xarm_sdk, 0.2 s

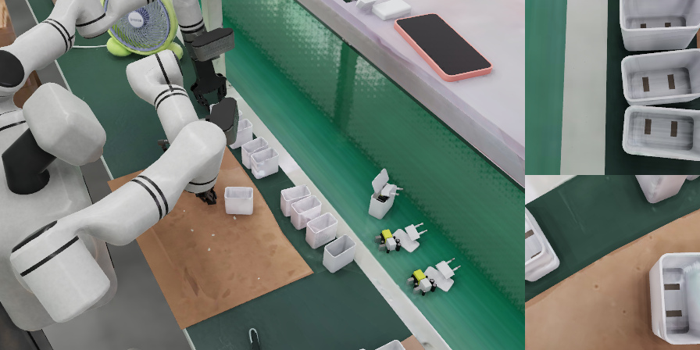R 312 43 30, 18 -11 -98, -50 -87 0, 10. L 451 341 29, 12 -15 -98, -99 -3 -12, 33. Camera 38 -714 902, 33 62 -71, 89 -47 0
right.set_servo_cartesian([311.9, 43.2, 30.4, 179.8, -12.0, -29.7])
right.set_gripper_position(135)
left.set_servo_cartesian([451.5, 340.9, 28.7, -173.0, -8.8, -89.1])
left.set_gripper_position(458)

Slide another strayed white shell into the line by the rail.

right.set_servo_cartesian([325.7, 34.7, 26.1, 179.8, -12.0, -30.0])
right.set_gripper_position(127)
left.set_servo_cartesian([451.2, 341.1, 28.5, -173.0, -8.7, -89.1])
left.set_gripper_position(468)
